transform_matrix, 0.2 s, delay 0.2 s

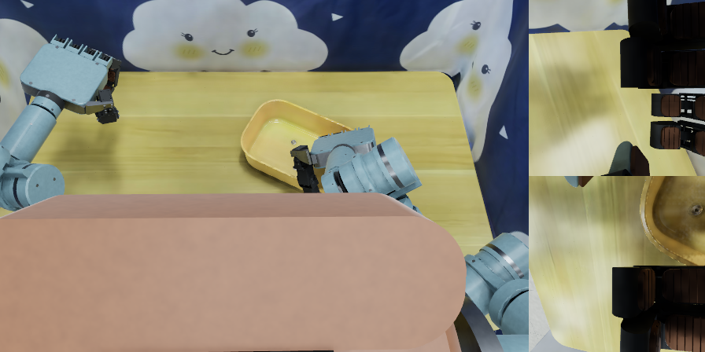R 365 -165 70, -63 -15 -77, -69 57 45, 142, tips -77 -43 123, -124 -202 94, -99 -215 89, -14 -81 61, 5 -92 53. L 508 272 167, 2 16 -99, 100 9 4, 18, tips -72 83 100, -69 107 104, -47 120 105, -12 82 60, 8 91 52. Camera 8 -14 846, 44 -2 -90, -1 -100 1
right matrix: -0.373 -0.685 -0.626 0.365 -0.806 0.573 -0.147 -0.165 0.460 0.450 -0.766 0.070; gripper: 0.142; thumb: -0.077 -0.043 0.123; index: -0.124 -0.202 0.094; middle: -0.099 -0.215 0.089; ring: -0.014 -0.081 0.061; little: 0.005 -0.092 0.053
left matrix: -0.093 0.995 0.023 0.508 0.983 0.088 0.161 0.272 0.159 0.037 -0.987 0.167; gripper: 0.018; thumb: -0.072 0.083 0.100; index: -0.069 0.107 0.104; middle: -0.047 0.120 0.105; ring: -0.012 0.082 0.060; little: 0.008 0.091 0.052

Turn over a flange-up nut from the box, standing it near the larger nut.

right matrix: -0.370 -0.687 -0.625 0.365 -0.808 0.570 -0.148 -0.163 0.458 0.450 -0.766 0.068; gripper: 0.145; middle: -0.099 -0.214 0.089; ring: -0.014 -0.081 0.062
left matrix: -0.093 0.995 0.023 0.508 0.983 0.088 0.163 0.272 0.160 0.038 -0.986 0.167; gripper: 0.019; thumb: -0.071 0.083 0.100; middle: -0.047 0.119 0.105; ring: -0.012 0.082 0.061; little: 0.008 0.092 0.053
